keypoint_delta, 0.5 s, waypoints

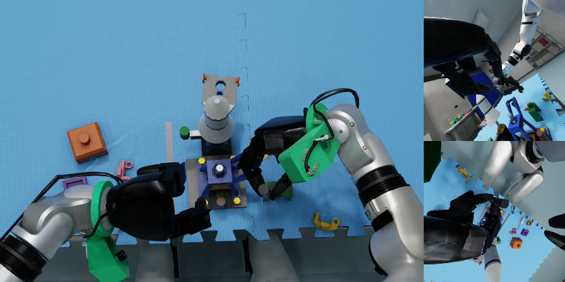R 87 888 187, -14 64 -76, -95 14 29, 9, tips -2 76 131, -1 92 130, -43 38 56. L -30 819 169, 57 59 57, -82 33 48, 28, tips 10 -69 133, 9 -101 134, -37 -38 67. Camera 1040, 0 96 29, 100 0 0

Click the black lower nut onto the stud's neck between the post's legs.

R473490505478482489495480485i500500500 L518507489518460522520471498t500500500i500500500
